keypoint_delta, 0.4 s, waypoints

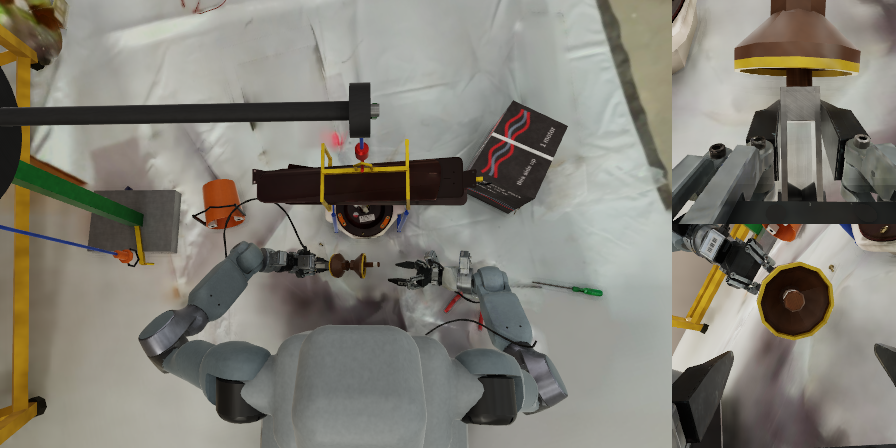R 86 1472 126, -95 30 13, 31 75 58, 92. L -127 1525 152, 76 65 -1, -2 0 -100, 23. Camera 1591, -6 98 19, 100 6 0

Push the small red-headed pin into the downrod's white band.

R511495519518543448494501476 L500500500501500522500500477
